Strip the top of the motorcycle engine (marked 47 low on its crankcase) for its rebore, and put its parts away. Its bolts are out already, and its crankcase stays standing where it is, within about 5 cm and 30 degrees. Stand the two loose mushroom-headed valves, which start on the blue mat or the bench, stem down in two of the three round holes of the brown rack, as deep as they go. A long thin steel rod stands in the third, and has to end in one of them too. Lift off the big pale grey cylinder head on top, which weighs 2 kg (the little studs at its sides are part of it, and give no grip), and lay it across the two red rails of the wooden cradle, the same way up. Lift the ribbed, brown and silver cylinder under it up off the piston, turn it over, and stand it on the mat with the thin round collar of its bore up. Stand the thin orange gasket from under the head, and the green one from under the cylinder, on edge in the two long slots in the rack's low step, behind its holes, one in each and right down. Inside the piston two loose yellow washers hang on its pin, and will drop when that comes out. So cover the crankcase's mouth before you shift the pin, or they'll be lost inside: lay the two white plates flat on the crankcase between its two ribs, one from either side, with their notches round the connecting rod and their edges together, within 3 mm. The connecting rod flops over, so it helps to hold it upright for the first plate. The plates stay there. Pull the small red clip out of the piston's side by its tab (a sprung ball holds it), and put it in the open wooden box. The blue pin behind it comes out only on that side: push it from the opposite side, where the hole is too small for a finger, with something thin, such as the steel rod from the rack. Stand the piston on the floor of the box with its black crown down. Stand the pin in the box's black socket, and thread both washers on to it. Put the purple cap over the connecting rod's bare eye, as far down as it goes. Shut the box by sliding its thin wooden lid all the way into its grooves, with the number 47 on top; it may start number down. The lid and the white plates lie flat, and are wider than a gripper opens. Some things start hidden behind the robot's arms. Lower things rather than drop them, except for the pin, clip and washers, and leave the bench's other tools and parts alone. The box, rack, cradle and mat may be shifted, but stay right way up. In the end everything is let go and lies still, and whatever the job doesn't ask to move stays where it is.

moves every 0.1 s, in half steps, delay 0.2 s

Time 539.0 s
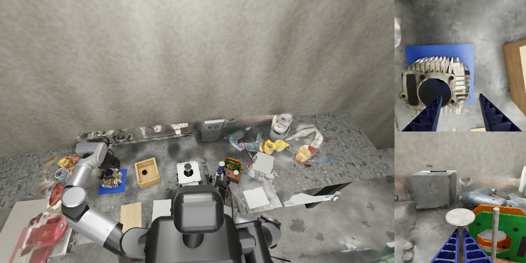C551 R533760387518503598598493482008e580756296 L368759379497598518599501511052e379683305

R502516500
R502514500
R500516500
R500514498
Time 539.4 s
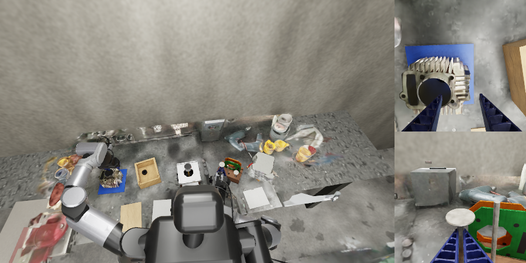C551 R533762387518503598598493482008e580756295 L368759379497598518599501511052e379683305

R500514498
R500516498
R500516498
R500514498
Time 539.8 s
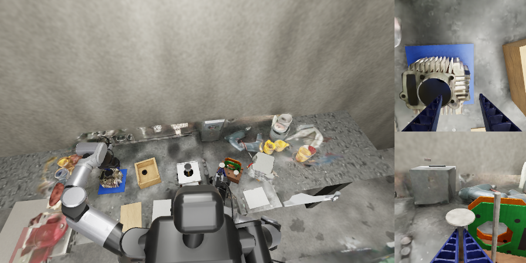C551 R533764387518503598598493482008e580756294 L368759379497598518599501511052e379683305

R500516500
R500516500
R500512498
R500500500500500500493
